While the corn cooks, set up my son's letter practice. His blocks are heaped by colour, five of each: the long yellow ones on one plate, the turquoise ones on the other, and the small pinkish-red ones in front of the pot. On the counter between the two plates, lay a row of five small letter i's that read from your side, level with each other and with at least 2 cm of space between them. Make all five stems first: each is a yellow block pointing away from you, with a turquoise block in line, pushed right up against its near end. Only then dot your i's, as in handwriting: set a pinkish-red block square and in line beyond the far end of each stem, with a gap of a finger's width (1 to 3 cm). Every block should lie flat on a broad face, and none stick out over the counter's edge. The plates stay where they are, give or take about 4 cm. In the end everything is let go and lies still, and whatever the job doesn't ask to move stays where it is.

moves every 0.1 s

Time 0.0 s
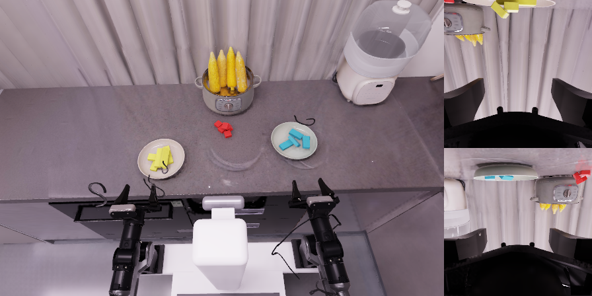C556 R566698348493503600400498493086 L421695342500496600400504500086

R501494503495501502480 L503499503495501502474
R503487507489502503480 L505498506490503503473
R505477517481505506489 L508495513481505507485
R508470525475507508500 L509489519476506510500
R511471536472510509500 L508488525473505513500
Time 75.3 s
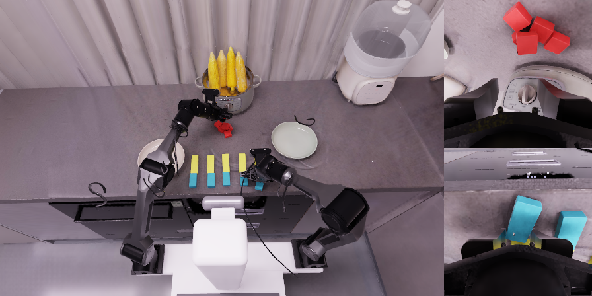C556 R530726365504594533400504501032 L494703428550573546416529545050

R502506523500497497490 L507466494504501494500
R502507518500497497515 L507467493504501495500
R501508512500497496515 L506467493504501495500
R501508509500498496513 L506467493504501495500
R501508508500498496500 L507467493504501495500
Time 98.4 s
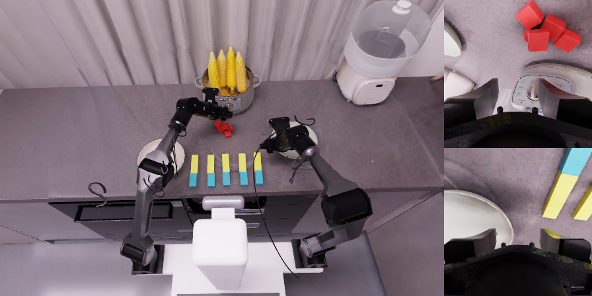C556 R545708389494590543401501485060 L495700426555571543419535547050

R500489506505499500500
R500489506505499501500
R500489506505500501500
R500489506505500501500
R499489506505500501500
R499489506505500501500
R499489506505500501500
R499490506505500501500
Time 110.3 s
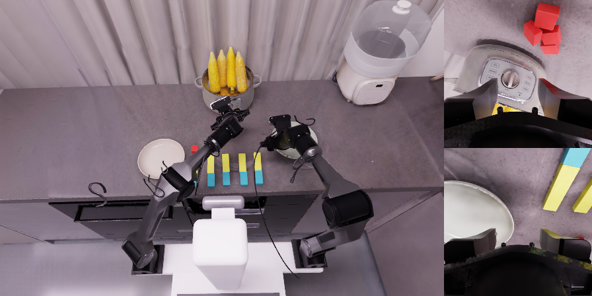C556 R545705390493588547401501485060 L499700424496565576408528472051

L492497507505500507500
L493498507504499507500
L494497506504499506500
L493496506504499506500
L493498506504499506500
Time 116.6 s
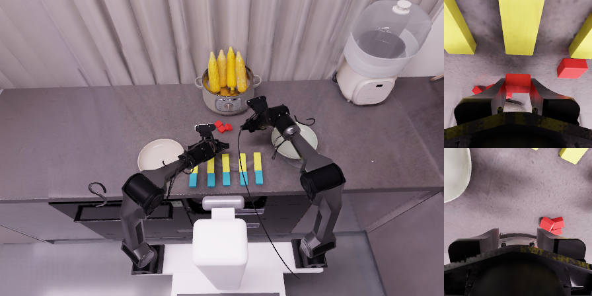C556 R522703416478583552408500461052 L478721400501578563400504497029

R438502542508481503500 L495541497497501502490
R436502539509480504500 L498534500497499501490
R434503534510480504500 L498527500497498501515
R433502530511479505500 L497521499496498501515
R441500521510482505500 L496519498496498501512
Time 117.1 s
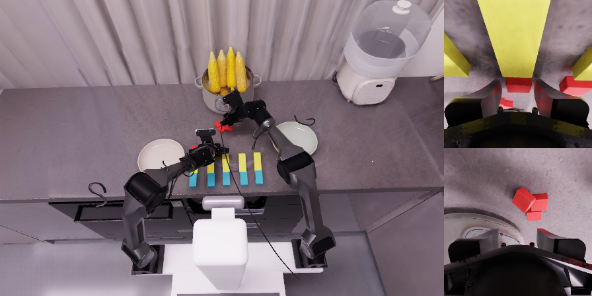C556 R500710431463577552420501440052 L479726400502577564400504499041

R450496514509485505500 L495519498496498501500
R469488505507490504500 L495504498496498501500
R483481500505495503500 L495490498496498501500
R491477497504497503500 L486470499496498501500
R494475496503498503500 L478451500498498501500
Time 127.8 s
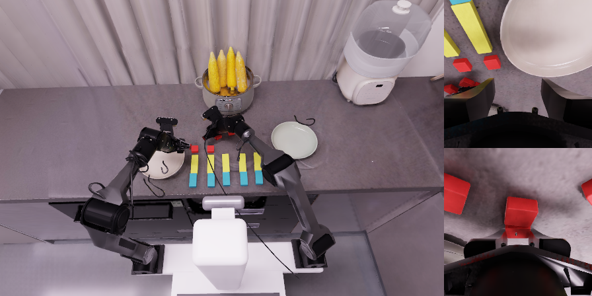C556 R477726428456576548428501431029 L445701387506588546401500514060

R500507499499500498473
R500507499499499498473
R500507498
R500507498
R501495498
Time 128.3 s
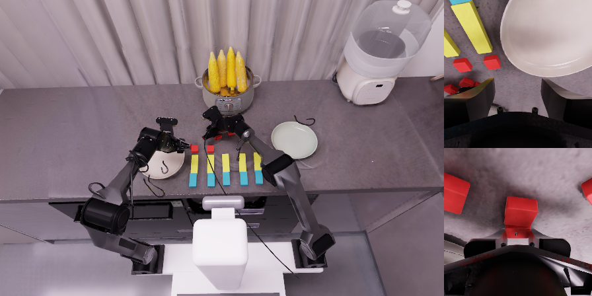C556 R477726428456576548428501431029 L445701387506588546401500514060

R501483498
R511469498499506500490
R521460497499511500490
R540470494497521499490
R556482490496527497490
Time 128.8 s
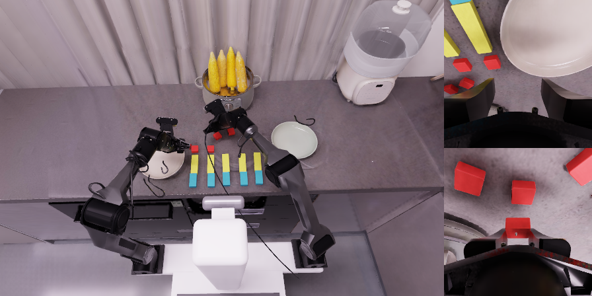C556 R484715425463578551419500441029 L445701387506588546401500514060

R567496486496531497490
R570503484497532496490
R559503486500527497490
R548502488502521498490
R529502495502512498490
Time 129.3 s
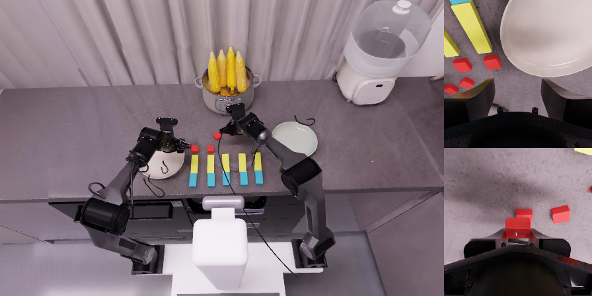C556 R507713418485581557403500476029 L445701387506588546401500514060

R516503501502505497490
R508504504502501497490
R506506504501500496490
R506506504501500496490
R506506504501499496490
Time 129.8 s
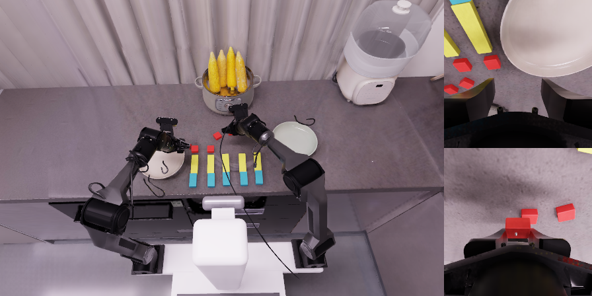C556 R508713418487580558402499479029 L445701387506588546401500514060

R506506503501499496490
R506506503501499496490
R506506503501500496490
R505506504501500496490
R505506504501500496490
R505506504501499496490
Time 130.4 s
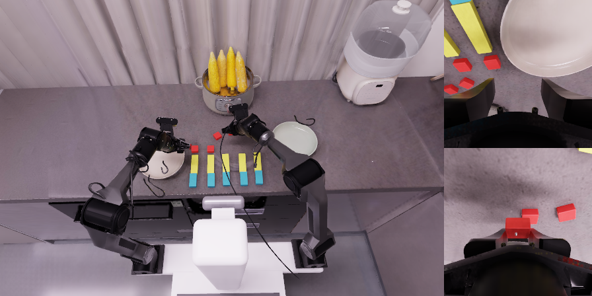C556 R508713418487580558402499479029 L445701387506588546401500514060

R505506503500499496490
R505506503500499496490
R505506504500499496490
R505506504501499496490
R505506503501499496490
R505506503500499496490
R505506504500499496490
R505506503500499496490
R505506503500499496490
R505506503500499496490
R505506503500499496490
R505506503500499496490
R504506503500500497490
R504506503
R503506502
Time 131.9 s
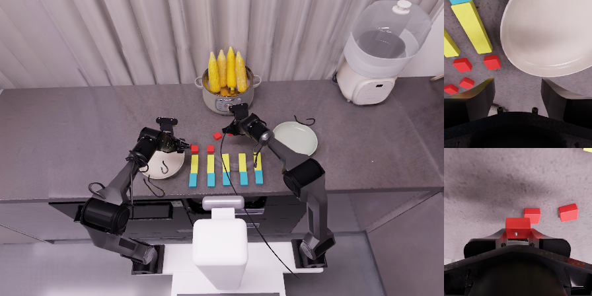C556 R509713418488580559402501478029 L445701387506588546401500514060

R502506502
R502506502
R502506501
R502505501
R501505501
R501505501
R501505501
R501505501
R512507497500504498490
R522508492501509499490
R538510482503515500490
R548507476505519502490
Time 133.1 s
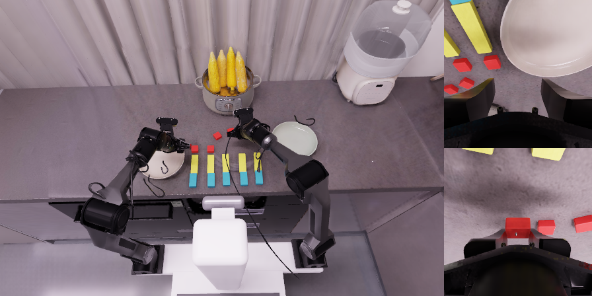C556 R518717414496580560401504489029 L445701387506588546401500514060

R547515474505518501490
R542526474504515500490
R527534482501509499490
R515536490499504498490
R507529496
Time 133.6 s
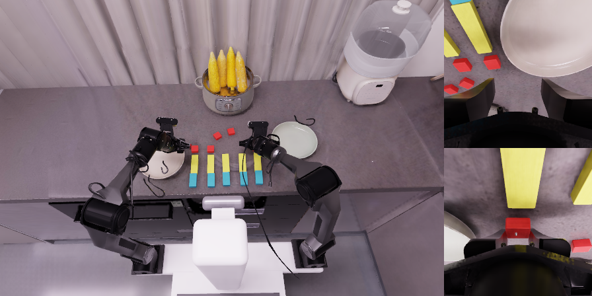C556 R530725407505577564400503504029 L445701387506588546401500514060

R505527497
R505522497498501497515
R505516497497501497515
R506516495496501497512
R506515495496501497500
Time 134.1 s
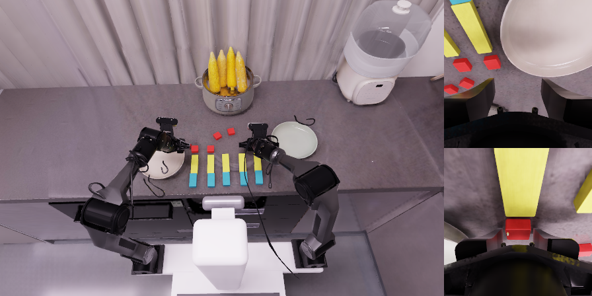C556 R530727408504576565400502504042 L445701387506588546401500514060

R506514495496501497500
R506514495496501497500
R507514495496501496500
R506514495496501496500
R507514494496501497500
R506501495497501497500
R506488495497501497500
R499470505498501498500
R491454515500501499500
R478454527498498499500
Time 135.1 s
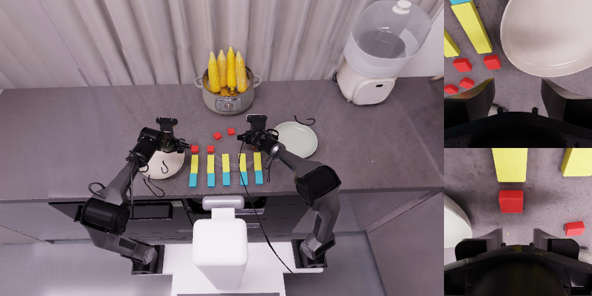C556 R526715412503575566400500504042 L445701387506588546401500514060

R467463533494496499500
R453479531490490499510
R444490526487485499510
R447497514488483500505
R454498505490482500500
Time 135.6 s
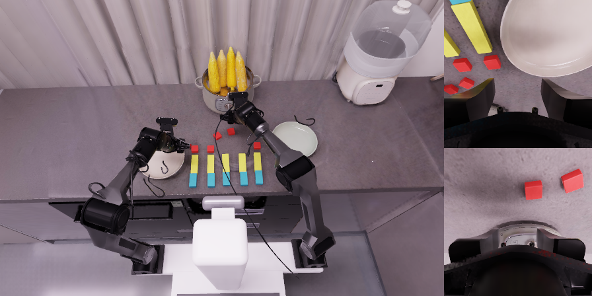C556 R507705426492581558401498489051 L445701387506588546401500514060

R472500498493488500500
R486500496496493500500
R494500495498497500500
R496499496
R497498496
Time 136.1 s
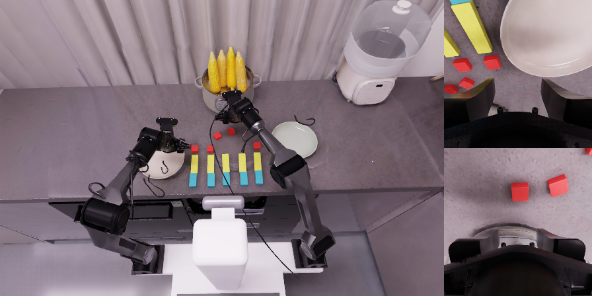C556 R502705426489583554402498482051 L445701387506588546401500514060

R497499496
R497499496
R497498496
R497498496
R496498496
R496498496
R497498496
R497499496
R496499496
R496498496
R497499496
R497499496
R497499496
R497499496
R497499496
R497499496
R497498497
R498497498
R499497499
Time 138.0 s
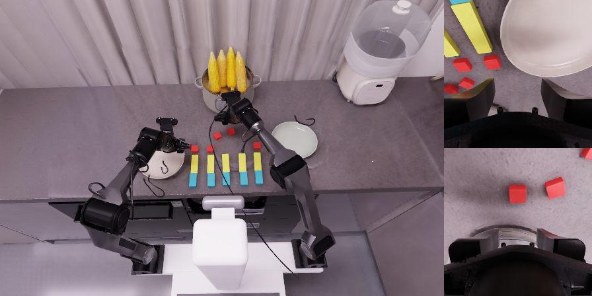C556 R501706425488584553402498481051 L445701387506588546401500514060

R500497499
R500497499
R501507500498501499500
R501518500496501498500
R501536500492502496500
R501552500490503494500
R502552499490503495500
R502545499493502496500
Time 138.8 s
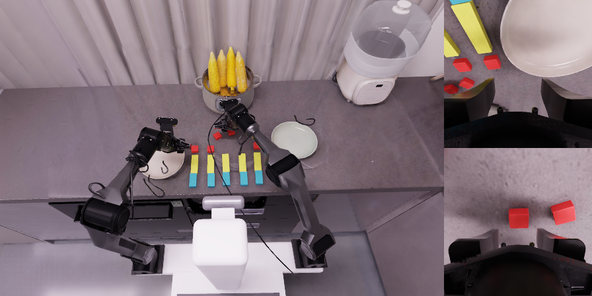C556 R502721424493589545402502482051 L445701387506588546401500514060

R503531499496502498500
R502521501
R501512502501501500460
R501506502501501500460
R502502502501501500464
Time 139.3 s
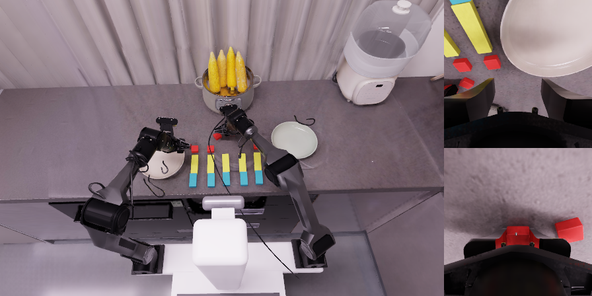C556 R501728424494590543402502482029 L445701387506588546401500514060

R504502501500502499473
R504502501500502499473
R504502501500502499473
R503502500
R503502500
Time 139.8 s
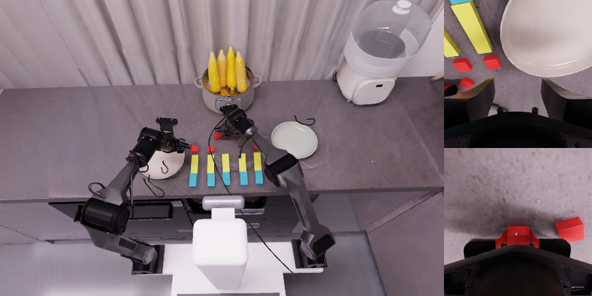C556 R501728424494590543401502483029 L445701387506588546401500514060

R503488500
R503474500501500500490
R502462500504500502490
R500456500507500504490
R500465500506500504490
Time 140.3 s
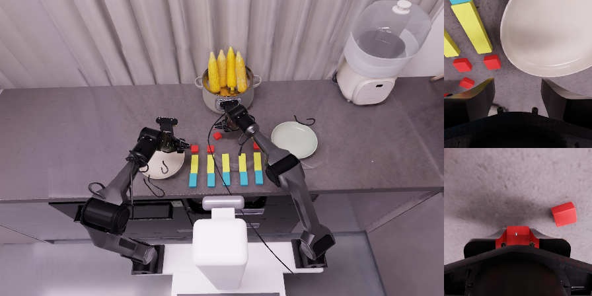C556 R501719424493588547401501483029 L445701387506588546401500514060

R501477500504500503490
R501489500
R501495500
R500495501
R500493502
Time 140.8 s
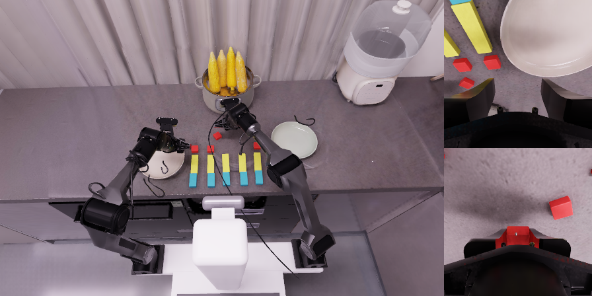C556 R502716424492588547401500483029 L445701387506588546401500514060

R500492502
R500492502
R500492502
R500492502
R500493502
R500493502
R500493502
R500493502
R500493502
R500493502
R500493502
R500493502
R500494502
R500496502
R500496502
R500497502
R500497501
R501497501
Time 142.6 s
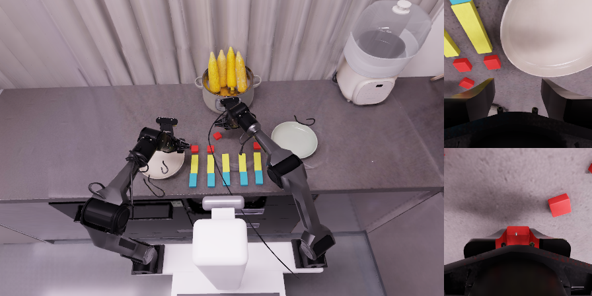C556 R501715424491587548401499483029 L445701387506588546401500514060

R501497501
R501498501
hold
hold
R505501490499503499490 L510499509500506501492
R509502479498506499490 L519498519500512502492
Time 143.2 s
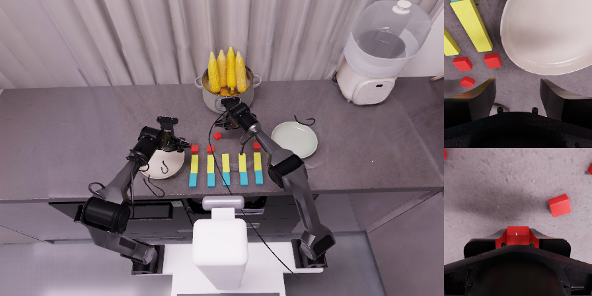C556 R502715422492587548401499484029 L446701389507588547401499517055

R517506462496510499490 L534500533500522503500
R521510452495512499490 L546503540500530504500
R523522450495511497490 L554507541501535504500
R523532454496510496490 L557508538502537503500
R516540471497506495490 L557509533504537502500
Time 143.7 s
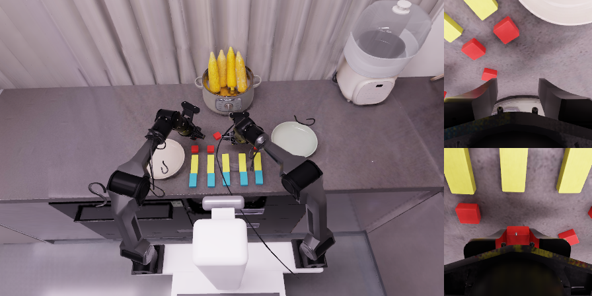C556 R511719404500590543400500499029 L463705409521588542417494555052

R510543486497503496490 L557508530505536501500
R505536496498501496490 L549505521506531500500
R503531498498500496490 L541502513505526499500
R503525498498500496515 L526494503504516498500
R503522498497500496515 L516487496502508498500
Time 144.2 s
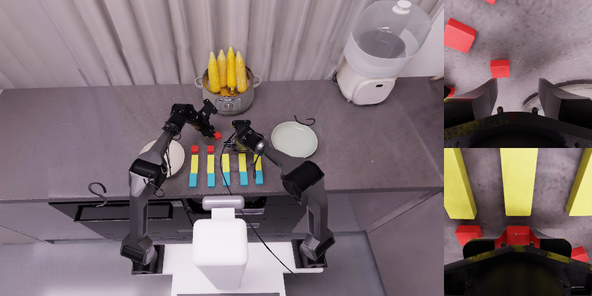C556 R512726402500590544400500500035 L477714419533587536441489580052

R503519497497500496512 L509482493501503497500
R504518497496500496500 L508480492501502497500
R504518497496500495500 L507481492501502497500
R504518497496500495500 L507482492501501497500
R504518497496501496500 L506483492501501497500
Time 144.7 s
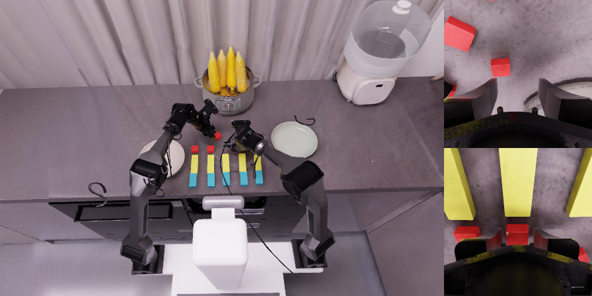C556 R512727402500590544400500500042 L478713419533587536442488581052

R504517497496501496500 L507483492501501497500
R504516497497501496500 L506483492501501497500
R504503497497500496500 L506483492501501497500
R504490497497500496500 L506483493501501497500
R515472496498499497500 L506483493501501497500
R525458493498498498500 L506482493501501497500
R545461487498495498500 L506483493501501497500
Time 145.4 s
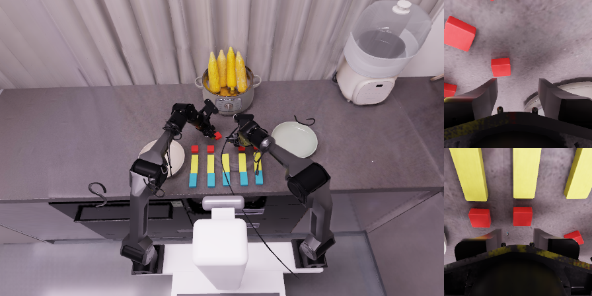C556 R516714402498589546400499498042 L478713419533587536442488581052

R560471482498493498500 L506482493501501497500
R567486474498491497518 L506483492501501497500
R567495470498491496518 L506483492501501497500
R553501473499491497509 L506483493501501497500
R540504478500492497500 L506483493501501497500
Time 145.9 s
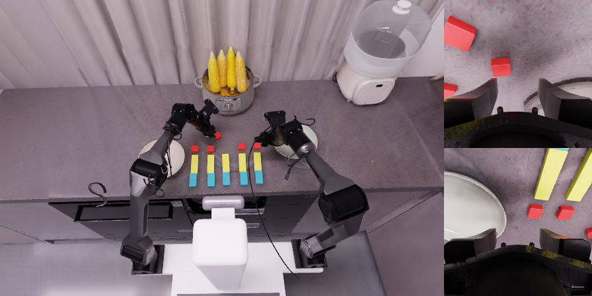C556 R542702392494587549401500488060 L478713419533587536442488581052

R520510488499495498500 L506482493501501497500
R507514496497497499500 L506483492501501497500
R499517501496499500500 L506482492501501497500
R498518502495500500500 L506483493501501497500
R498518502495500500500 L506483492501501497500
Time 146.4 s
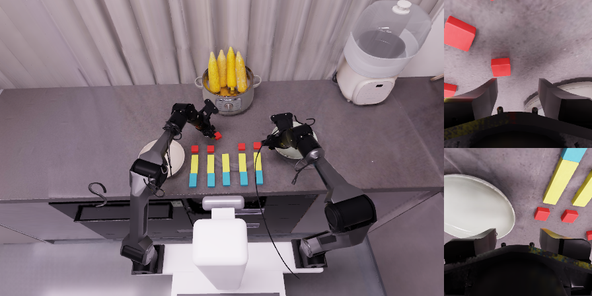C556 R546700390493586551401502484060 L478713419533587536442488581052

R498517502495500500500 L506482492501501497500
R498517502495500500500 L506483493501501497500
R498517502495500500500 L506483493501501497500
R499518502495500500500 L506482493501501497500
R499518502495501500500 L506482492501501497500
R498517502495501500500 L506483492501501497500
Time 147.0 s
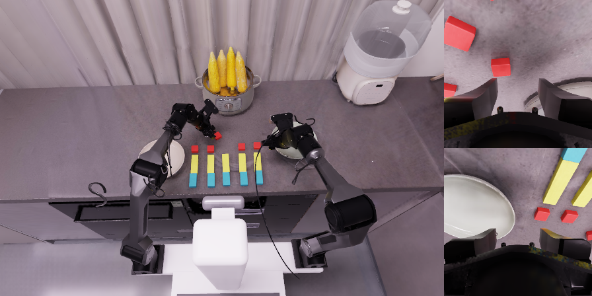C556 R546700390493586551401501484060 L478713419533587536442488581052

R498517502495501500500 L506483492501501497500
R498517502495501500500 L506482493501501497500
R498517502495500499500 L506483492501501497500
R498517502495500500500 L506483492501501497500
R498516502495500500500 L506483493501501497500
R498516502495501500500 L506483493501501497500
R498516502495501499500 L506482492501501497500
R498516502495501499500 L506482492501501497500
R498516502496500499500 L506483492501501497500
R499516502496500499500 L506483493501501497500
R499516502496500499500 L506482493501501497500
R499516502496500499500 L506483492501501497500
R499516503496500499500 L506482492501501497500
R499515503496500499500 L506483492501501497500
R499515502496500499500 L506483492501501497500
R499515502496500499500 L506483493501501497500
R499515503496500499500 L506483493501501497500
R499515503496500499500 L506483492501501497500
R499515502496500499500 L506482492501501497500
R499515502496500499500 L514493492499502497500
R499515503496500499500 L522504493497503497500
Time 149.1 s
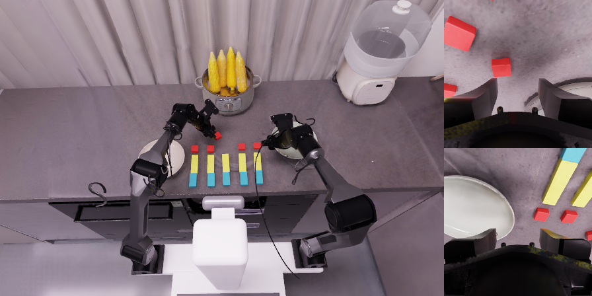C556 R546701390493586551401501484060 L478714419533587536443489581052

R499515503496500499500 L528513489493504497500
R499515503496500499500 L530518484490504496500
R499515503496500499500 L522512484492502496500
R499515502496500499500 L514504487495501496500
R499512502496500499500 L509493491498500496460
